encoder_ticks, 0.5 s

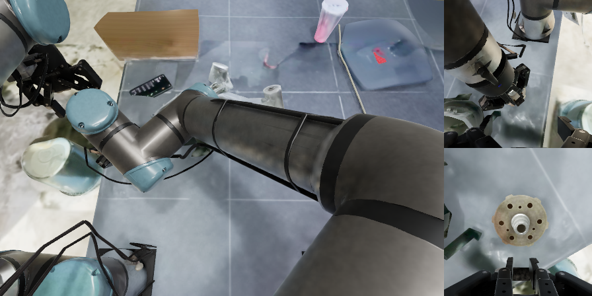R joints 138 -68 105 -142 -88 -6, 327 283 108, 15 21 -97, -81 59 1, 25. L joints 86 -96 106 -84 -102 -14, 371 330 261, -29 -19 -94, -22 97 -13, 87. Camera 73 2 748, 39 1 -92, 1 -100 -1
3614,1276,3247,429,1044,1979,25,3030,961,3252,1094,883,1892,87

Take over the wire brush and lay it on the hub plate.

3614,1275,3247,429,1044,1979,0,3205,1345,3176,1329,621,1909,88
